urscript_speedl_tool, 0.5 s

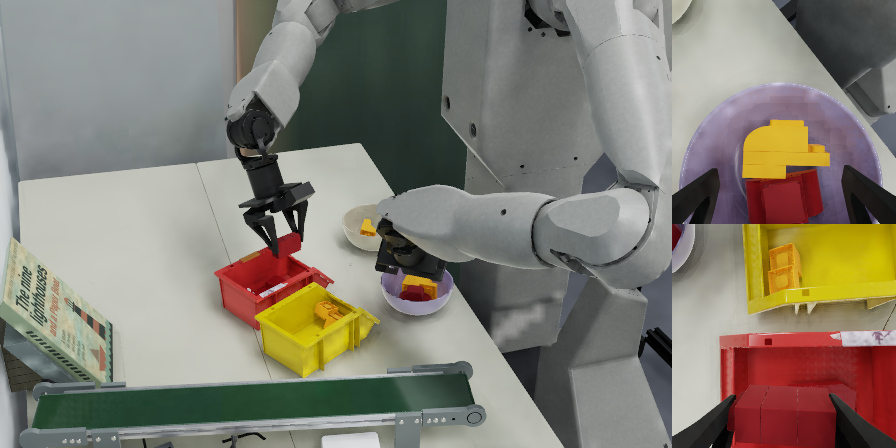R -88 929 1479, 30 90 -30, -75 3 -66, 55. L 145 985 1465, 20 83 52, 94 -1 -35, 74. Camera 1054, 0 52 86, 100 0 0

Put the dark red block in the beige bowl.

speedl(in_tool([-0.003, -0.136, -0.012, 0.01, 0.16, -0.06]), a=5) # right
rq_move(213) # right
speedl(in_tool([-0.032, 0.028, -0.124, 0.10, -0.01, -0.16]), a=5) # left
rq_move(43) # left
